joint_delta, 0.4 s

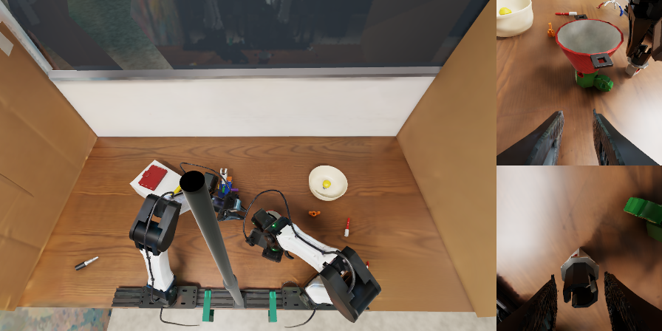R joints 39 78 40 -51 0 -30, 155 -123 60, 1 0 -100, 94 -34 0, 45. L joints -19 111 59 -21 61 71, 292 -5 88, -16 -87 -46, -98 18 0, 25. Camera -91 -44 1017, 55 2 -83, 1 -100 -1

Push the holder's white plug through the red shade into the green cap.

R501507497504500515501 L500500500500500500501
